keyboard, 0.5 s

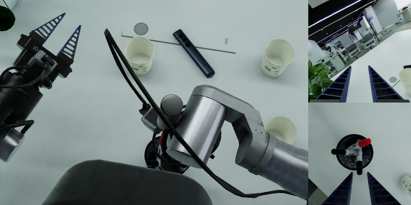R 61 1007 251, -10 99 9, 67 0 74, 33. L -177 895 518, 56 -14 82, 75 50 -43, 39. Camera 1140, 0 94 35, 100 0 0

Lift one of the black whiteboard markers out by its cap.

R> a1 f13 w1 x30 L> x1
